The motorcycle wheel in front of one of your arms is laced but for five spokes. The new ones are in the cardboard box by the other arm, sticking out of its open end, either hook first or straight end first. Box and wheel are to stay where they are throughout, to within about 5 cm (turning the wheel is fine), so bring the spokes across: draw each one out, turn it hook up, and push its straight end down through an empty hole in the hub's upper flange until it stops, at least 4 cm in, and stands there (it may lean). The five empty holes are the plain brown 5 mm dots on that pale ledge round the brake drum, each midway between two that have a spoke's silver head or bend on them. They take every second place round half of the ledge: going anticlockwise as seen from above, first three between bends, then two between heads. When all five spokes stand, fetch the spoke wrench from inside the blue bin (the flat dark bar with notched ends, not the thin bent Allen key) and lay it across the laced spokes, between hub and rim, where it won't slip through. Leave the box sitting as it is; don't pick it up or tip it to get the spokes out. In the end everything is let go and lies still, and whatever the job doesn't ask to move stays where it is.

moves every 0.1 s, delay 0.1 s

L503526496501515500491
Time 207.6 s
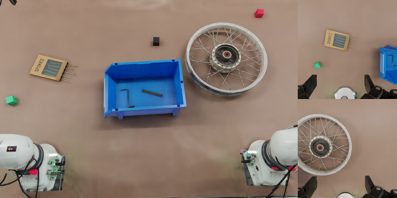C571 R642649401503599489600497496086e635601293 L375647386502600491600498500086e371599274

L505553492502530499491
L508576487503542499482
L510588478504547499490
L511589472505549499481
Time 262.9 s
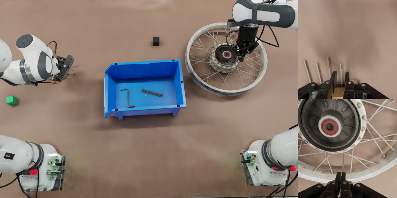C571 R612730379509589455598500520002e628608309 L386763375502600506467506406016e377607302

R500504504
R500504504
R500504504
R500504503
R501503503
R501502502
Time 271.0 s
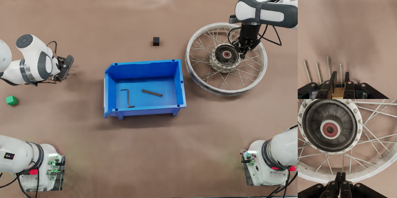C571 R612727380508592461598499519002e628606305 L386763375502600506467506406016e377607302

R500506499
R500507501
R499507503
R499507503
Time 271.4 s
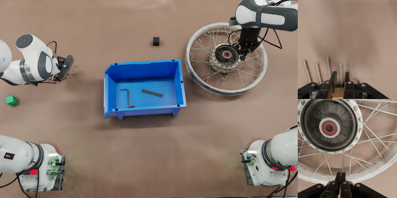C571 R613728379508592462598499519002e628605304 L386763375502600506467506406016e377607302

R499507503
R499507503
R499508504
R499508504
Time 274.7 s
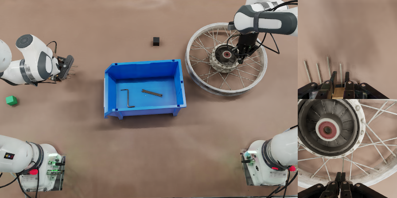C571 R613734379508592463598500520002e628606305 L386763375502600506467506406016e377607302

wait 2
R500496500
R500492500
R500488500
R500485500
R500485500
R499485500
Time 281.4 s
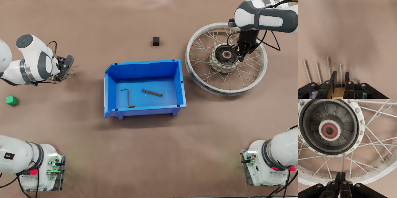C571 R612731380508592462598500520002e628605305 L386763375502600506467506406016e377607302

R499506505
R499506505
R498506506
R498506507
R498506508
R498506508
R498506509
R498506510
R498506511
R497506511
R497506512
R497506513
R497506513
R497506512
R498507511
R498507511
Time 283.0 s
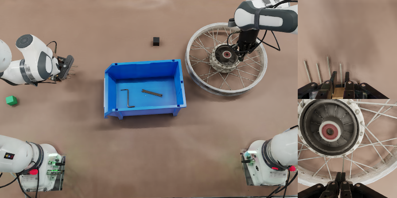C571 R612731380508593463598500520002e628605305 L386763375502600506467506406016e377607302

R500500500500500500498
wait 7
R500500501
R500501502
R500501503
R499501505
R499502505
R499502506
R499503507
R499503508
R499503508
R499504509
R498504510
R498504511
R498504512
R498505512
R498505513
R498506512
R498507512
R498508512
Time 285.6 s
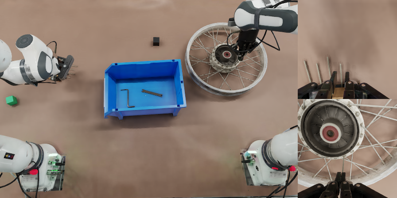C571 R612731381508593464598500520002e628605305 L386763375502600506467506406016e377607302

R498508512
R498508512
R498508512
R498508512
R500500500500500500498
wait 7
R500494500
R500488499
R499483496499501500498
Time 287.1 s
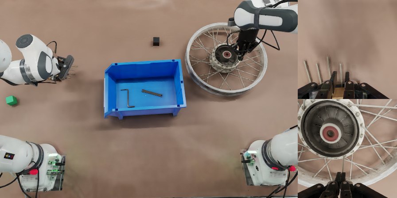C571 R612731381508593464598500520002e628605305 L386763375502600506467506406016e377607302

R499479493
R500482492497501499498
R500486492497501499498
R500490494497501499498
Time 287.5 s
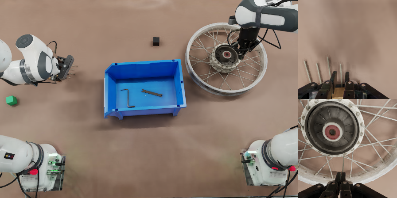C571 R611727381507593464598500521002e628605303 L386763375502600506467506406016e377607302

R501493495497501499498
R501494495497501499498
R501494496497501499498
R501494496
R501494496
R501494496
R501494496
R500495498
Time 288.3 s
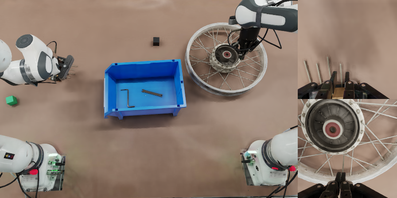C571 R612727380508592463598500520002e628604303 L386763375502600506467506406016e377607302

R500495500
R500497501
R500498501
hold
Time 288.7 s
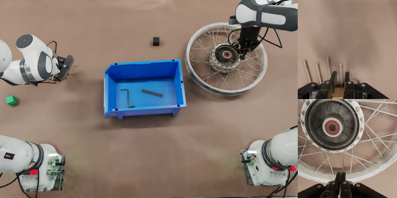C571 R612725379508592462598500520002e628604303 L386763375502600506467506406016e377607302

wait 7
R500504501
R500508502
R500511503
R500514503
R500515503
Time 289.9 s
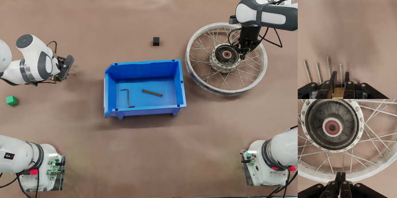C571 R612726379508592462598500520002e628605303 L386763375502600506467506406016e377607302

R499515504
R499514505
R499514505
R499512505
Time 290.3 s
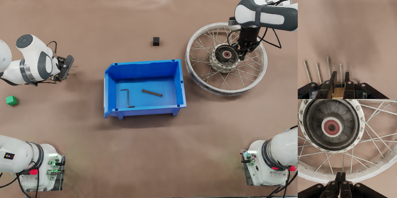C571 R612728379508592461598500520002e628605304 L386763375502600506467506406016e377607302

R500510505
R500509505
R500509505
R500509505
R500509505
R500509505
R500509504
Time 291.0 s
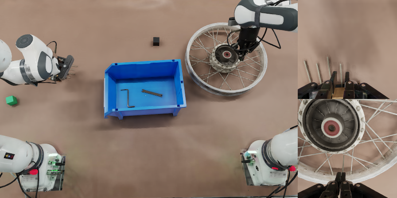C571 R611728380508592461598500520002e628605305 L386763375502600506467506406016e377607302

R500508503
R500506502
R501503501
R501502501
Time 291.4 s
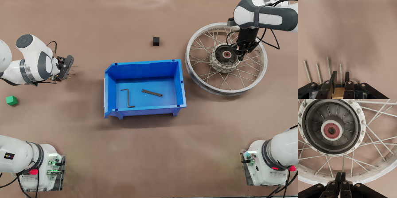C571 R611730380508592461598500520002e628606305 L386763375502600506467506406016e377607302

hold
hold
hold
hold
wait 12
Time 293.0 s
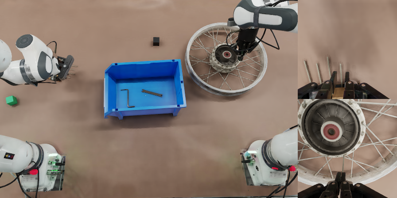C571 R612730381508592462598500520002e628606306 L386763375502600506467506406016e377607302

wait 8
R500504501
R500505502
R499505503
R499504503
R499504504
R499504505
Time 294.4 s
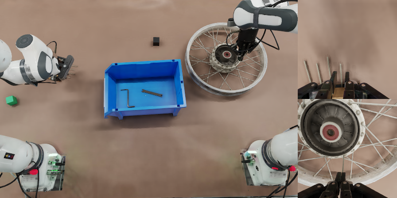C571 R612731381508592462598500520002e628606306 L386763375502600506467506406016e377607302

R499505506
R498505507
R498505508
R498505508
R498505509
R498505510
R498505511
R497505512
R497505512
R497505512
R497505511
R498505510
R500500500
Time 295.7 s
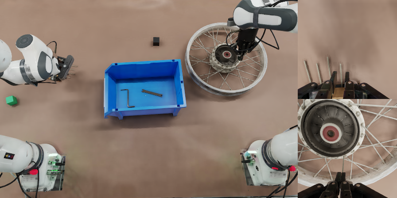C571 R612731381508592462598500520002e628606306 L386763375502600506467506406016e377607302

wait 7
R500500501
R499500502
R499501503
R499501504
R498501505
R498502506
R498502506
R498502507
R498502508
R498502509
R497503509
R497503510
R497503510
R497503511
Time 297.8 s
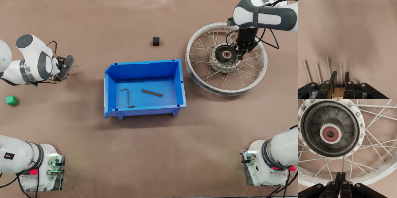C571 R612731382508592462598500520002e628606307 L386763375502600506467506406016e377607302

R497503512
R497503512
R497503511
R497505510
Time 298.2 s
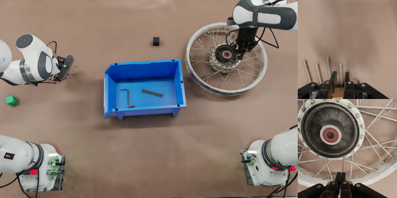C571 R611731382508592462598500520002e628607307 L386763375502600506467506406016e377607302

R497505509
R497505509
R500500500
hold
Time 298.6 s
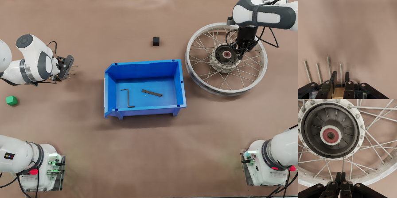C571 R611731383508592461598500520002e628607307 L386763375502600506467506406016e377607302

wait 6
R500496500
R500491500
R500488498
R501484497
R502481494
R502480491
R502482490
R501486490
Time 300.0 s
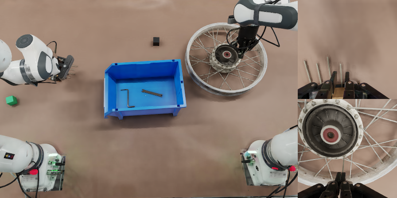C571 R612728383508593463598499520002e628606306 L386763375502600506467506406016e377607302

R501490489
R501493489
R501494490
R501494491
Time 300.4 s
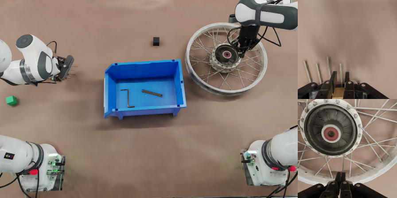C571 R612727382508593463598499520002e628605305 L386763375502600506467506406016e377607302

R501493491
R501493491
R501493491
R501493491
R501493491
R500494492
R500495495
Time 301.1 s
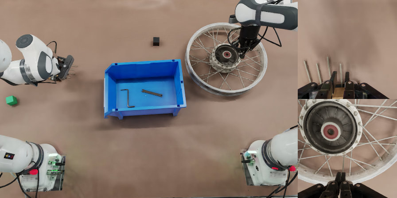C571 R612726381508592462598499520002e628605304 L386763375502600506467506406016e377607302

R499497497
R499499498
hold
hold
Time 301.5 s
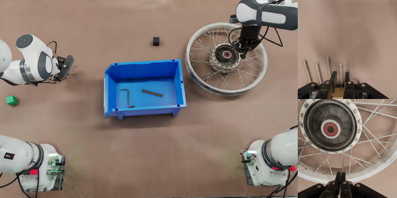C571 R612725380509592462598499520002e628605303 L386763375502600506467506406016e377607302

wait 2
R499503499502500502498
R499507499504500502498
R499510499505500502498
R499511499506500502498
R499510500505500502498
R498508501504500502498
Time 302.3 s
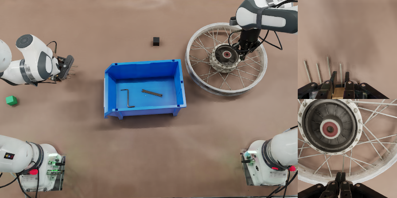C571 R613728379508593465598499520002e629604302 L386763375502600506467506406016e377607302

R498506502503500502498
R498506503
R498504503
R498503504
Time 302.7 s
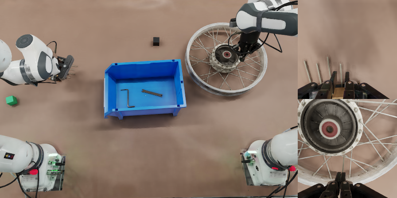C571 R613730379508594466598499520002e629604301 L386763375502600506467506406016e377607302

R498502504
R498502504
R498502504
R498502504
R498502503
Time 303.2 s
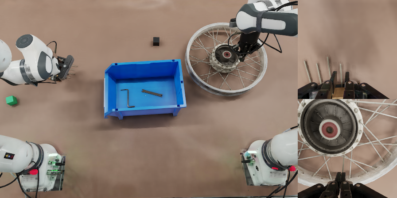C571 R612730380508594467598499520002e629604301 L386763375502600506467506406016e377607302

R498501502
hold
hold
hold
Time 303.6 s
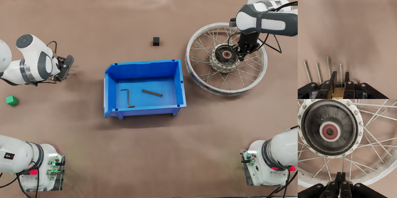C571 R612730380507594468598499520002e629604301 L386763375502600506467506406016e377607302

hold
hold
hold
hold
hold
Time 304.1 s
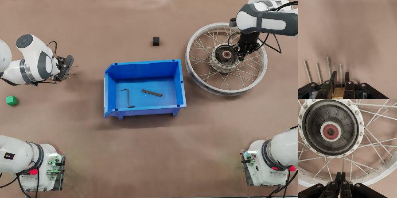C571 R612730380506594468598500520002e629604301 L386763375502600506467506406016e377607302

hold
hold
hold
hold
R500500500
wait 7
R500505501
R499506502
R499506503
R499507503
R499507504
R499507504
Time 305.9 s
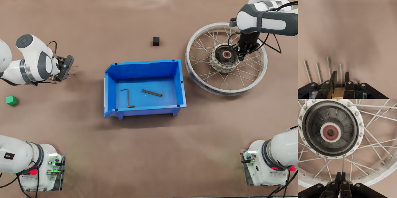C571 R612730381506595469598500520002e629604301 L386763375502600506467506406016e377607302

R499508504
R499509505
R499509506
R499509506
R499509507
R499509507
R498509508
